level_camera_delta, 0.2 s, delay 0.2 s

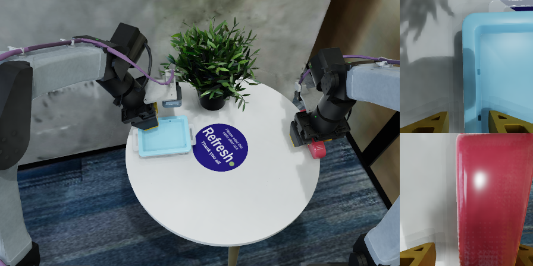R 265 701 432, -2 99 10, 98 0 22, 47. L -98 677 476, 39 92 8, 11 4 -99, 25. Camera 718, 1 84 54, 100 -1 0

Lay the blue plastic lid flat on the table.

R503500507503499501499 L501505497497499499499
